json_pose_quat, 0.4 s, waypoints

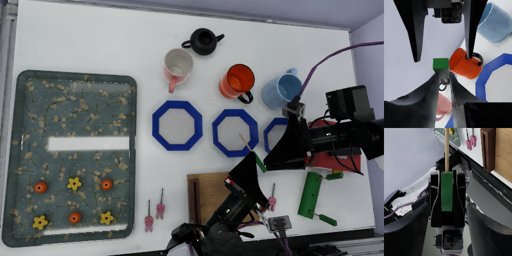R 300 -89 205, -12 86 -49, -28 -50 -82, 48. L 307 -57 185, 74 -66 14, -29 -49 -82, 13. Camera 300 200 708, 15 -21 -97, -2 -98 21
{"right": {"position": [0.300, -0.089, 0.205], "rotation": [0.490, -0.858, 0.092, 0.125], "gripper": 0.048}, "left": {"position": [0.307, -0.057, 0.185], "rotation": [0.093, -0.433, 0.494, -0.748], "gripper": 0.013}}

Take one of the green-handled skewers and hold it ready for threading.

{"right": {"position": [0.301, -0.085, 0.203], "rotation": [0.494, -0.856, 0.097, 0.116]}, "left": {"gripper": 0.000}}
